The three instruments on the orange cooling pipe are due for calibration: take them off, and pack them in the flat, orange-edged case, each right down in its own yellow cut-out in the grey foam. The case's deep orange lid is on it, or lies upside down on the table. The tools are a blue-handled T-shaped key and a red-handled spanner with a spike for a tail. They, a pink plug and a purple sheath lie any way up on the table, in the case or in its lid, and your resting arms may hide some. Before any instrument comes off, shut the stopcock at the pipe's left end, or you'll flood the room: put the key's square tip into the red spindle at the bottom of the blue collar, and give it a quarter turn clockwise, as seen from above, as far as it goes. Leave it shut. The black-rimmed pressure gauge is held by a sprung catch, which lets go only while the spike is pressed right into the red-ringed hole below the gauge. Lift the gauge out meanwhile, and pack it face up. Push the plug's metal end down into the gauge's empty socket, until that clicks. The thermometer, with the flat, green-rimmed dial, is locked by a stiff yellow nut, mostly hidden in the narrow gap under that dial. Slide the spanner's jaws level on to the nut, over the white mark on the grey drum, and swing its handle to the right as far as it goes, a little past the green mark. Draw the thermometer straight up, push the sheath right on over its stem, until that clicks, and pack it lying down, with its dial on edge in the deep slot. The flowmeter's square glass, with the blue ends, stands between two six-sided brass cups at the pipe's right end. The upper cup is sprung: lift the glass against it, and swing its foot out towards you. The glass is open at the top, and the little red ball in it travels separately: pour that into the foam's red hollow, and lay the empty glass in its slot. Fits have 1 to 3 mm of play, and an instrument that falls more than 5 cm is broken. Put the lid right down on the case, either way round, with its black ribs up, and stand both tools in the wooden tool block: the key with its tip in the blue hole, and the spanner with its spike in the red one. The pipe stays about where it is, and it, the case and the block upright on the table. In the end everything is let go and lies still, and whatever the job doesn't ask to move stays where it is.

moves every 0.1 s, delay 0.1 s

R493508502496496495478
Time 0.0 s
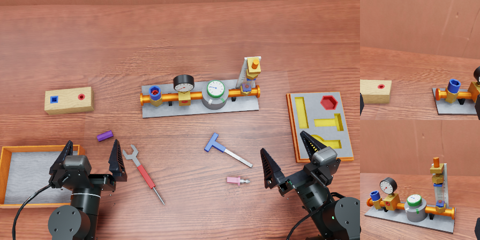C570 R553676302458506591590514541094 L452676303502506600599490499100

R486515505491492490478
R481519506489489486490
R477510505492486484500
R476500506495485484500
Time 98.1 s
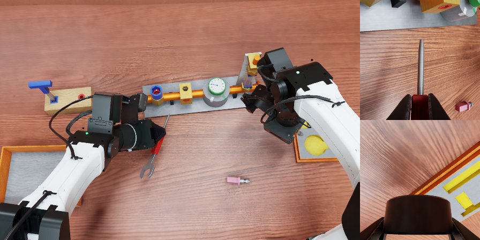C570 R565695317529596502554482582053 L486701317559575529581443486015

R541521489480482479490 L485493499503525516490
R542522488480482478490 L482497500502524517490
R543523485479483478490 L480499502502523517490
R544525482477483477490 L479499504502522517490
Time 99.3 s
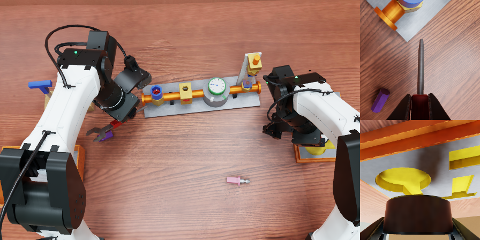C570 R588706315563577493518494598053 L466695327517598499576486436015

R508517484490499495490 L477501505495521520490
R508515484491499495490 L478501504495522520490
R507515485491499495490 L479501504495522521490
R507515485491499495490 L480501503494522521490
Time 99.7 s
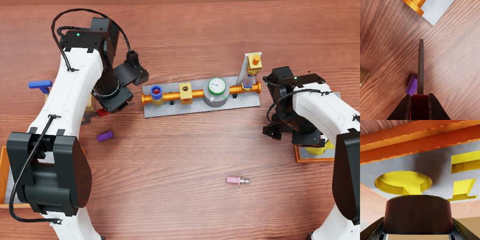C570 R588707315564577493518494598053 L458694332497600495564498423015

R507515485491499495490 L479500504494522521490
R506512488493499496490 L479500505494522521490
R504505493496499497490 L478499504493522522490
R502501498 L478498504493522522490
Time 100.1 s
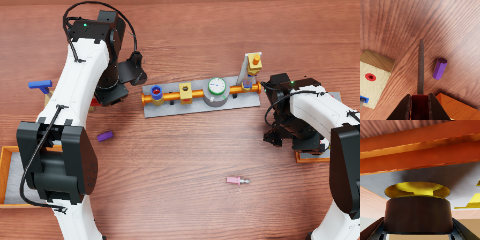C570 R590710312567574488517501599053 L451693336477597495548506412015

L478498505493522522490
L478497506493521522490
L478497507493521523490
L478497508493521523490
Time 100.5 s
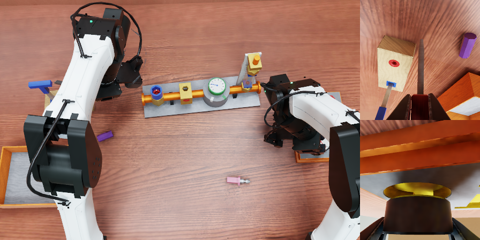C570 R590711312567573488517500599053 L443692339457590497529510405015

L479496508493522523490
L478496507493522523490
L478497504491521524490
L478497501489521525490
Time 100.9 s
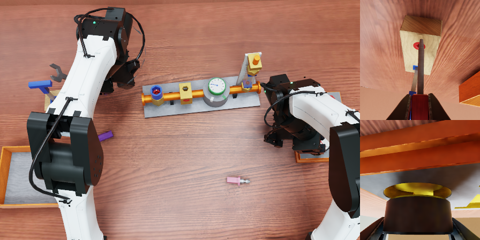C570 R590711312567573488517500599053 L437691346441580507508514401015

L478495501490520524490
L484495496490515519490
L487497492491512516490
L489498494494510513490
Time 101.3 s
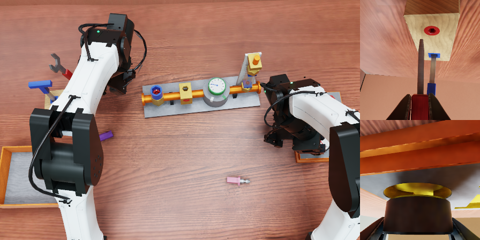C570 R590711312567573488517500599053 L431693349430570513490509401015

L490500492494509511490
L494498490495506509490
L496497488496503506490
L497497489497502505490
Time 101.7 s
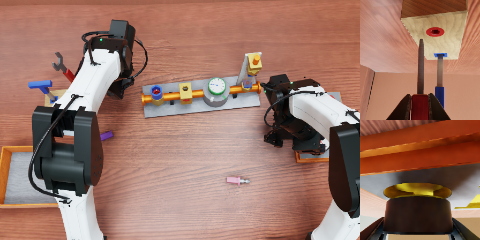C570 R590711312567573488517500599053 L430696350426565516482504402015

L498497490498501504490
L498499489498501503490
L498502489498501503490
L498501488498501503490
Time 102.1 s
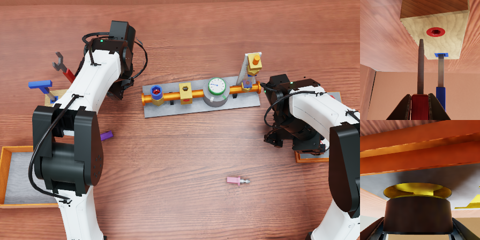C570 R590711312567573488517500599053 L430697351426565517482505402015

L498499488498500503490
L498497488498500503490
L498496489498500503490
L498496489498500503490
L498496489498500503490
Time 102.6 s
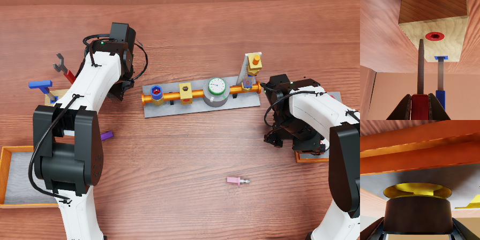C570 R590711312567573488517500599053 L430698349425565516481503402015

L499495491
L500493495
L501493498
L501496498
